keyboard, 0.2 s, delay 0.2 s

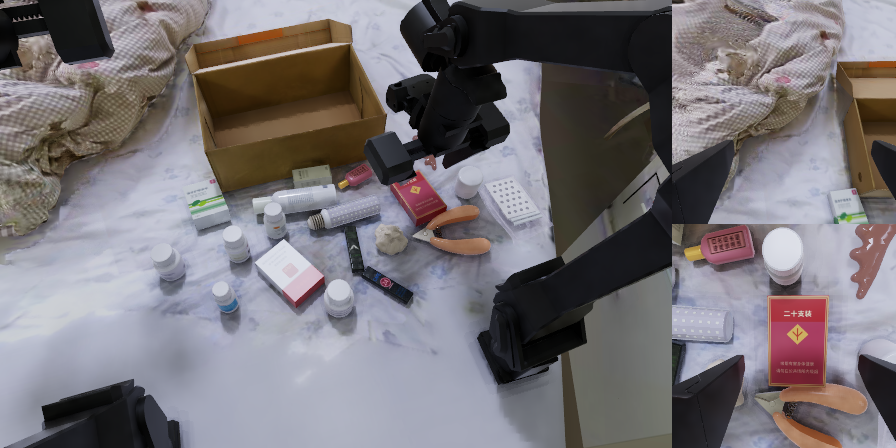R 128 473 390, -5 99 12, 91 -1 41, 72. L -307 260 369, -23 65 73, 96 1 29, 86. Camera 552, 0 85 53, 100 0 0

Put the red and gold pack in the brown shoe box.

R> f14 x3
